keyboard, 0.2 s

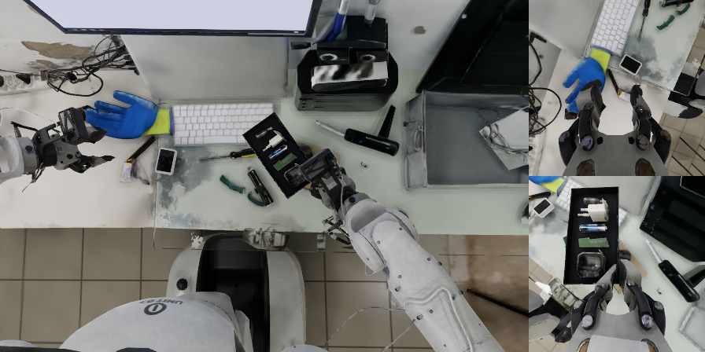R 78 782 96, -45 64 63, 82 1 58, 2. L -417 772 147, 63 74 25, 36 0 -93, 47. Camera 926, -5 99 10, 100 5 0

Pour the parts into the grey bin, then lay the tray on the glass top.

R> d41 r5 s7 e9 x2
